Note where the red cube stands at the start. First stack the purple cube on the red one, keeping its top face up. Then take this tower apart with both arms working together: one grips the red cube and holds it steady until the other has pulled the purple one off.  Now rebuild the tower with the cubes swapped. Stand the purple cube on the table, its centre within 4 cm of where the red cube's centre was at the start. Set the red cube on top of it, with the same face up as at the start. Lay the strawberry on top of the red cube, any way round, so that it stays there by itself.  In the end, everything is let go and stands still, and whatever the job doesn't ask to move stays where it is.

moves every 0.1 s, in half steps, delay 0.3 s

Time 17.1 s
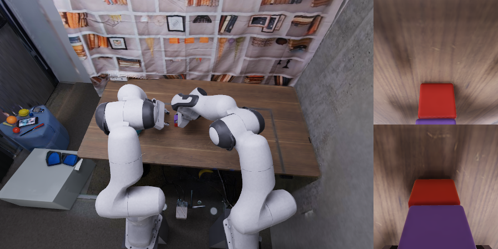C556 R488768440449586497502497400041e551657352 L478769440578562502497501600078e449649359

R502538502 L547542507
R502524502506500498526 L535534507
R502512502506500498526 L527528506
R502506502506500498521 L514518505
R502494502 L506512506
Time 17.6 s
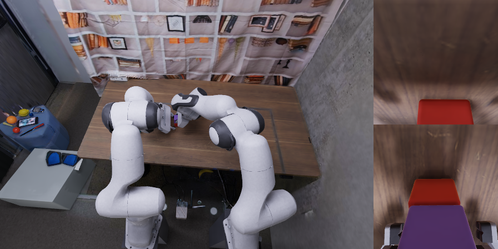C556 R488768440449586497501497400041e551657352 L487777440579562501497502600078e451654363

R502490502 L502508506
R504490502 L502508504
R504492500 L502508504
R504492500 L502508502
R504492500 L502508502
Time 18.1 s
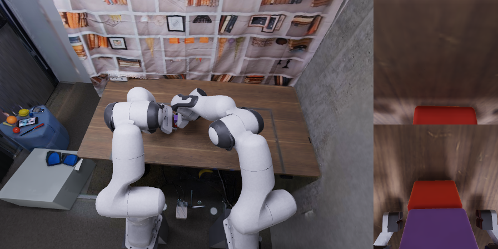C556 R488769440449586498501498400066e550658353 L490779440579562501497502600078e452656364

R504494498 L502508502
R504494498 L502508502
R504494498 L502508502
R504494498 L502508502
R504494498 L502506502
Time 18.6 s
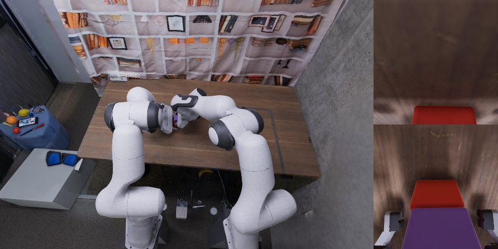C556 R488769441450586498501498400066e550658353 L490779440579562501497501600078e452656364

R504494498 L502504502
R504494496
R504494494
R506496494
R505498492
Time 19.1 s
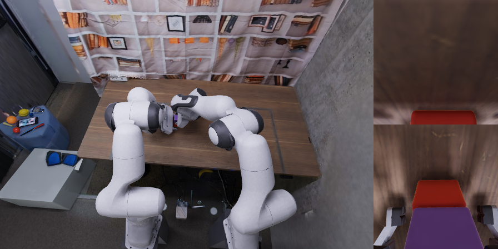C556 R488768441450586499500499400066e550658353 L490780440578562501498500600078e453656364

R505500492
R505500492
R505500492
R505500492
R505500492
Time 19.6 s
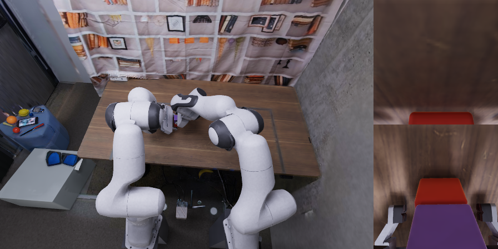C556 R488768441450586500500500400066e550658352 L490780440578563501498500600078e453656365

R505500492
R505500492
R504500494
R504498496
hold
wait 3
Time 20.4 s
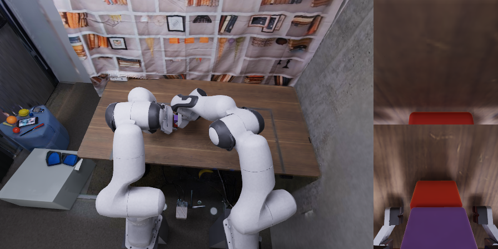C556 R488768440450587499501500400066e550657352 L490780440578563501498500600078e453656365

hold
L500498498500500500460
L500498498500500500460
L500498498500500500469
L500498498500500500491
L500500498500500500493
L500500498500500500493
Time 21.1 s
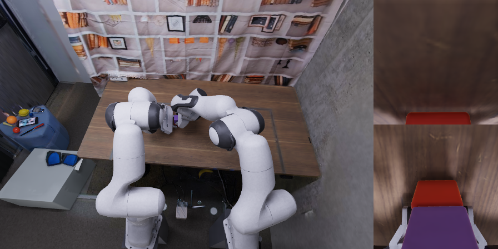C556 R489768440450587499501500400066e550657352 L490780441578563501498500600042e453656365

L500498498500500500493
R500502500500500500467
R500502500498500500467
R498502500498500500483
R500502502498500500493
R500502500498500500493
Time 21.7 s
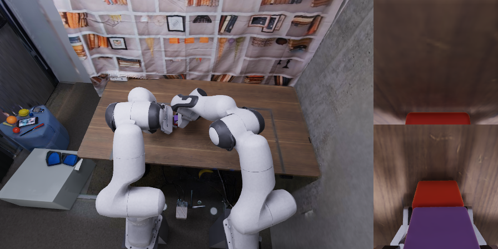C556 R489768440450587499501500400046e551657352 L490780441578563501498500600041e453656365

R500502500498500500493
R500490500
R500478500
R500462500
R500446500
R500436500
R500438496
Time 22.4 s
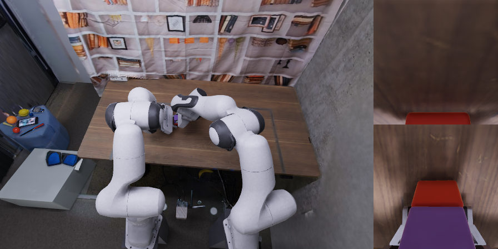C556 R489768440450587499502500400041e551657352 L490780441578563501498500600041e453656364

R504458494 L476492498
R503478492494504498490 L454480499
R505494492494504498490 L420448498
R503500492494504498490 L393416496
R504512494494504498490 L393398492
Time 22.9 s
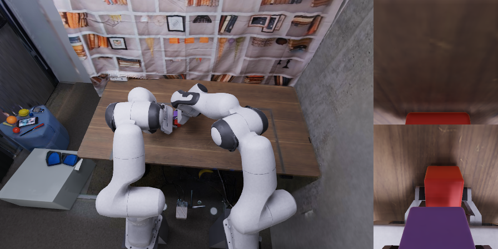C556 R488758441449586501503502400041e552652349 L489780440578563502498500600041e453656364

R502522496494504498490 L407392489
R502546498496504498490 L443422486
R500566500 L475454486494502502490
R498578504 L497484486494502502490
R494582506 L503502488492504503490
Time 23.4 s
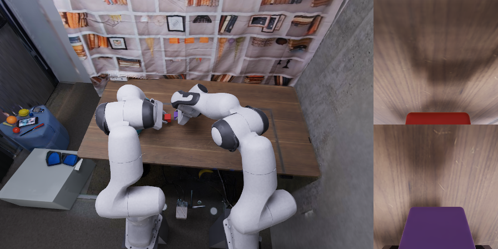C556 R488759440450586500503501400041e552652349 L474769442579561503498498600041e448650360

R491566509 L501506490492504503490
R489548515 L500504494494502504490
R487526519500502506490 L500504496494502504490
R486510521500502506490 L498504496494502504490
R486504521500502506490 L498504496494502504490
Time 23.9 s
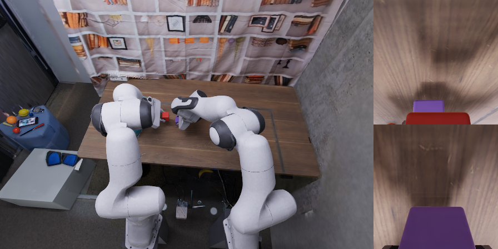C556 R490771438452588499502500400041e551657352 L471763440579561503498498600041e447646357

R486504521500502506490 L498502498494502504490
R487506519498502506490 L498502498494502504490
R487506517498502506490 L498502498494502504490
R487506517498502506490 L498502498494502504490
R487506517498502506490 L498502498494502504490
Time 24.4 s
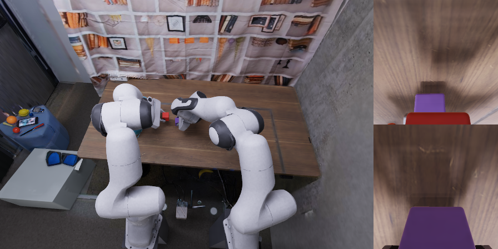C556 R490772438452588499502500400041e551658353 L471763440579561503498498600041e447646357

R487506517498502506490
R487506517498502506490
R487508515498502506490 L500498504
R489508509 L500498506
R492504505 L500498506
R494502500 L498498506
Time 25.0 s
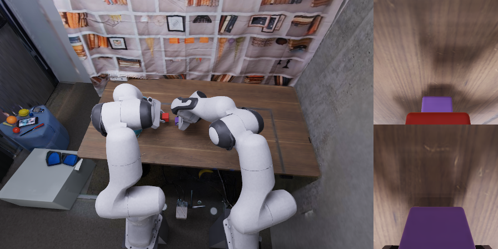C556 R490772439452588499502500400041e551658353 L471763439578562501499501600041e447646357

R496498500 L498498506
R496496500 L498498506
R498496498 L498498506
R498496498 L498500504
R498498498
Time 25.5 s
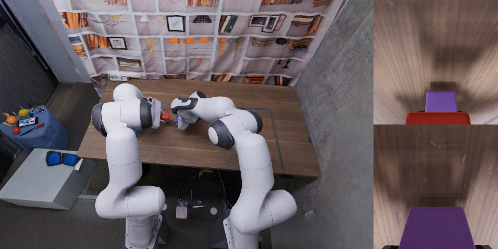C556 R489774441451587499502500400041e550660354 L471763439578562500499501600041e447646357

R498498498
R496498498
R496498498
R496498498
R498498498
R498498498
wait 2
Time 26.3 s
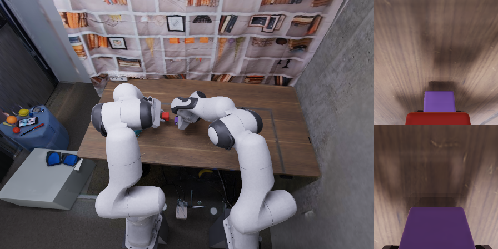C556 R489774441451587499501500400041e550660354 L471763440578562501499500600041e447646357

R500508496
R504516496
R504522496
R504526498
R502524500
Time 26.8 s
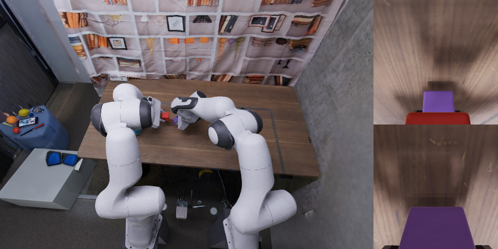C556 R489774440450587499501500400041e550661354 L471763440578562501498500600041e447646357

R500522502
R498520502
R498518504
R498514504
R500514502
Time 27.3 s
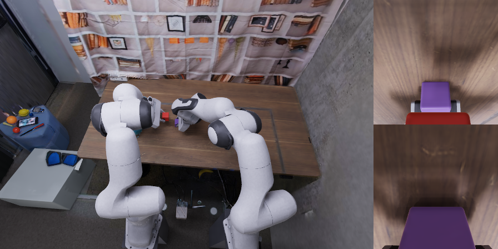C556 R489778439450586498502498400041e550663355 L471763440578562501498500600041e447646357

R500514502502502498526
R500514500502502498526
R500514500502502498521
R500510502
R500506504
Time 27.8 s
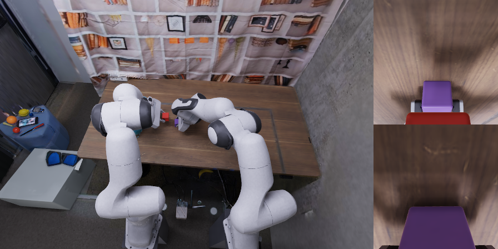C556 R489778440449586498502498400045e550663356 L471763440578562501498501600041e447646357

R500502504
hold
R506488502502500500512
R514474501502500500512
R530448500502500500509
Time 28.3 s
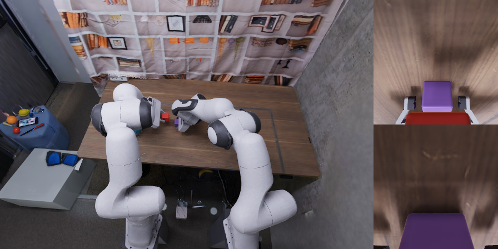C556 R489780440450586498502498400066e550664356 L471763440578562501498501600041e447646357

R544422497
R551410490
R557408480
R571414463502480494500
R582422450505464492500
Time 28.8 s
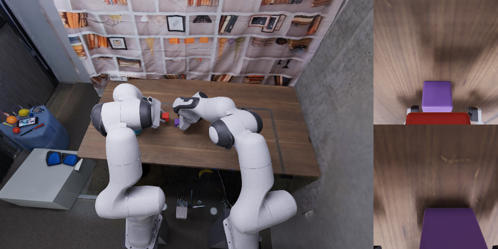C556 R491776442449586500501501400077e551663356 L471763440578562501498501600041e447646357

R597438434511444489500 L512496501
R609454424515430485500 L522492500
R614466417517424483500 L544490503
R614474411519420483500 L560486501
R612480409519420483500 L574490502
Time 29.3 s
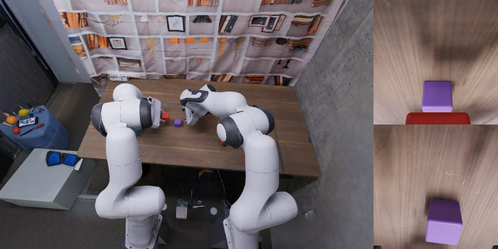C556 R502761442448586497518507402077e558651351 L472763440578562501499501600041e447646357

R610484410519418483500 L580494502
R610488410519418483500 L574502502
R610490410519418483500 L566508501
R612492409519418483500 L548510500500494498490
R612490409519418483500 L532512500498494498490
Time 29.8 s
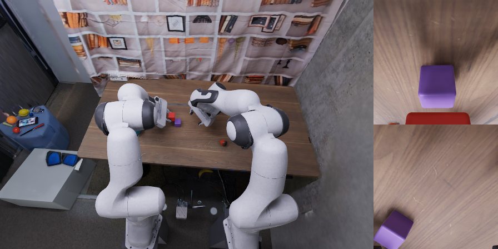C556 R520758432458590486563518424077e565643345 L482763440578563499501500600041e450646357

R612490409519418485500 L516510499498494498490
R612488411521418484500 L508506501498494498490
R612490413521420484500 L504502502500492498490
R612490413523420482500 L504500504500494498490
R612496413523420482500 L506500502500494498490
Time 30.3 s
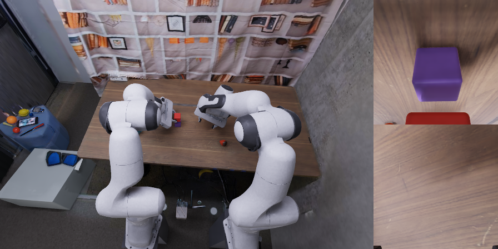C556 R535759423470594482590522463077e570638340 L490764440577563499502500600041e453647358

R610502414525420484500 L506500502500494496490
R608510414523420484500 L506500502500494496490
R606518416523418484500 L506500502500494496490
R594518423523418484500 L506500502
R581518430523418484500 L506502500
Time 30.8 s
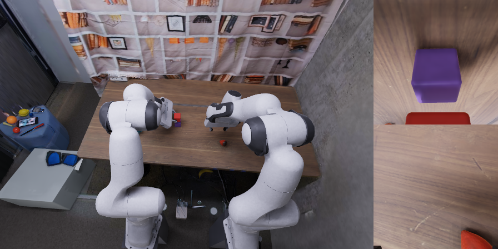C556 R555759412485598485596518520077e574631332 L490765440577563499501500600041e453647358

R560510441521426486500 L504502500
R544502451519432487500 L504502498
R527494460513454489500 L502502498
R519490464507474491500
R514488469504488494500
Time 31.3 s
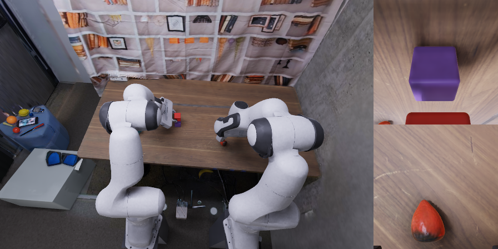C556 R568765405496600496575506566077e577629328 L490765441578562501499500600041e453647358

R514488471502492494500
R512490473502494494500
R512490473502496494500
R512492473502496494500
R512492473502496494500
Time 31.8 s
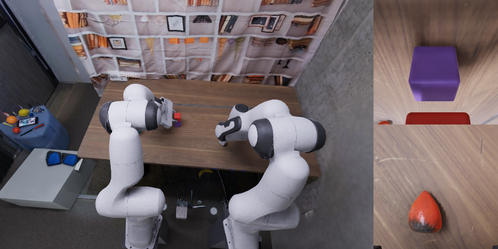C556 R570765403497600499565502576077e578628327 L490765441578562501498500600041e453647358

R512492473502496494500
R512492471502496494500
R512492471502496494500
R512492475
R512492479
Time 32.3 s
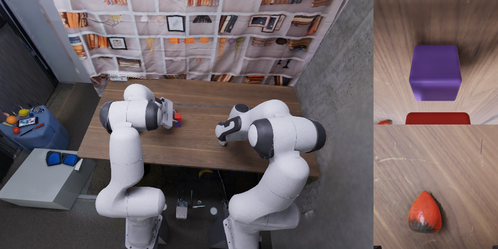C556 R570765403498600499565502576077e577628327 L491765441579562501498500600041e453647358

R511492481
R511494483
R511494483
R511494483
R511494483
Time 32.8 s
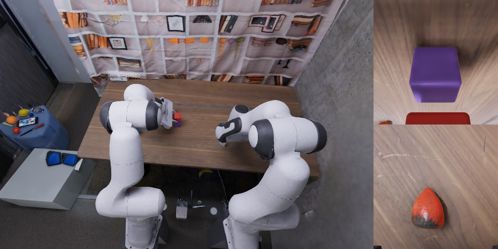C556 R570764402498600500564501577077e577627326 L490765441578562501498500600041e453647358

R511494483
R509494485
R505494488
R502496494
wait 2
R498504502
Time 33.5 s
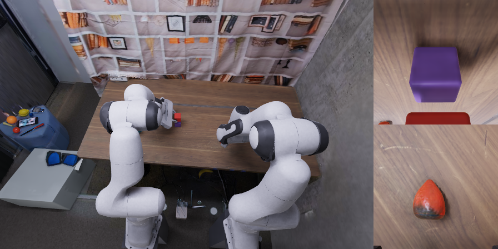C556 R571764400500600500563500578077e577627325 L490765441578562501498500600041e453647358

R498504502
R498504502
R488516505500500500500 L500508500
R479528510500496500500 L498516502
R473550512 L498522502
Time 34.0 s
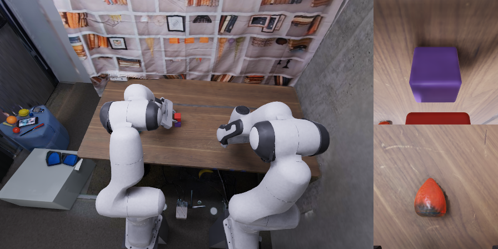C556 R572763400500600500563500578077e577626324 L490765441578562501498500600041e453647358

R467570517 L498528502
R467586521 L500534504
R470594524 L500536504
R474588532 L500538506
R479580536 L503536508
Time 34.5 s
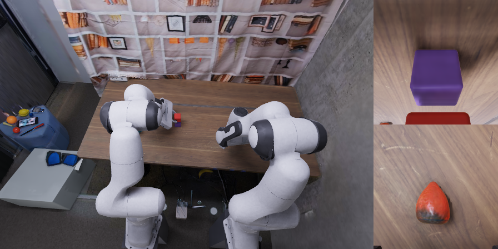C556 R569767400501600501562499579077e577628327 L490766440578562502498500600041e453648358

R483566535 L503536510
R484554531 L503534512
R488538527 L503532514
R492528523 L503534514
R492522523498500498490 L503534514
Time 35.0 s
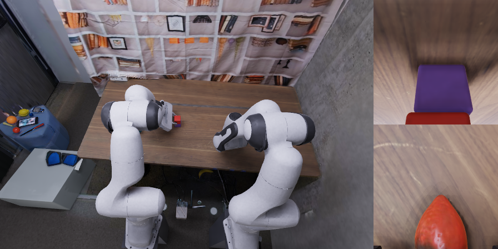C556 R566778401500600501562500579077e576634337 L490770439578562501498500600041e453649360

R494518521498500498490 L503534514
R494518521498502498490 L503522514500502500526
R493520519 L503508514500502500526
R493520517498500500489 L503508514500502500521
R493520517 L503506514
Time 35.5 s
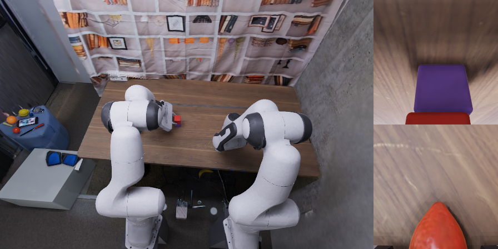C556 R566780402500600501562500579063e576636339 L490770439578562502498500600043e453649360

R493522517498500500491 L491498513500502500511
R493522517 L477488514500502500511
R493522517498500500480 L453468512500502500509
R493520519498500500488 L432448509
R493520519498500500493 L416430504
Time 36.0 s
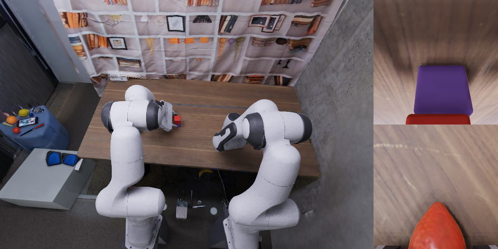C556 R566780402500600501562500578050e576636339 L490770439578562502498500600069e453649360

R493520517 L406420499
R491502513 L391412494494504500500
R491484513 L379410487492502501500
R487430513498500498506 L370410484492502501500
R483376513 L366410484492502501500
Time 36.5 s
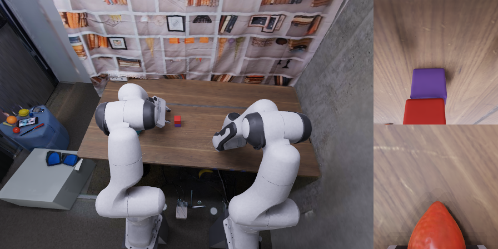C556 R566780403500600501562499578034e576636339 L477762442578562504497497600077e449646356

R463334519 L392428484492504501500
R448312522 L421446488492504501500
R408346535 L459472493492504501500
R375390548496504504500 L484490497490504501500
R344448560494504506500 L498500498490504503500
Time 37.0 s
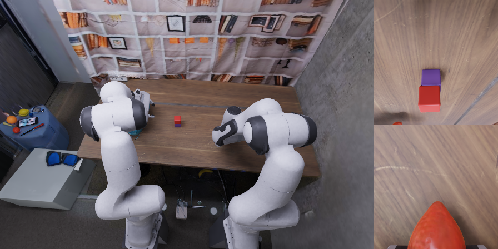C556 R564767406502600501561498579034e575631332 L454746441578562505497496600077e442639350

R325488571492504507500 L498502500490504503500
R319512580490502507500 L498502500490506503500
R320522588490502507500 L498502500490506503500
R325524593492502505500 L498502500492504503500
R327522597492502503500 L498502500492504503500
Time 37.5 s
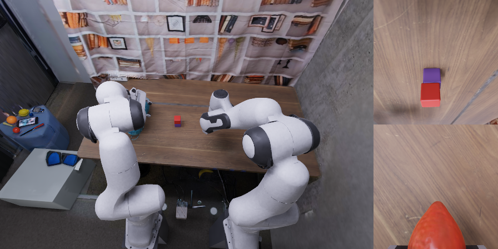C556 R542747414502600504561496579034e570626323 L451743440579561505496496600077e441638348

R333522595494500500500 L498502500492504503500
R336524593494500500500 L498502500492504503500
R362534579 L498502500492504503500
R383544567494500500500 L498502500492504503500
R420546550 L498502502492504501500
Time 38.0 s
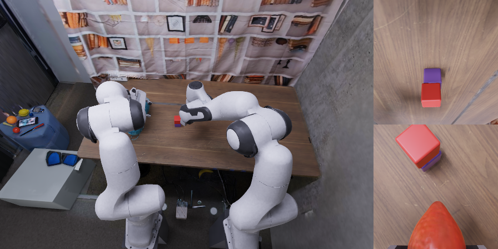C556 R511748428500600502562498579034e561637337 L451743440579561505497496600077e441638348

R447542538 L498500504494502500500
R470528524 L498502506
R483514515 L496506504
R487502509 L496506504
R488498505 L496508502
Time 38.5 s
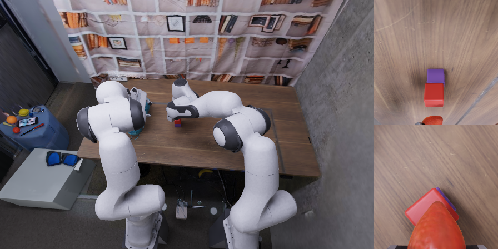C556 R495754437499600501562499579034e553649347 L451743440578562502498499600077e441638348

R488498505 L496508502
R490500503 L496508502
R490500503 L496508502
R490500503 L496508502
R490500503 L496506504
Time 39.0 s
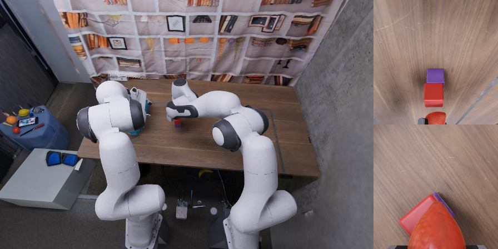C556 R494756439499600501562500579034e552651349 L451743440578563502498500600077e441638348

R490500503 L496504504
R490500501 L498502504
R488502503
R490504503
R492504503
R494504502
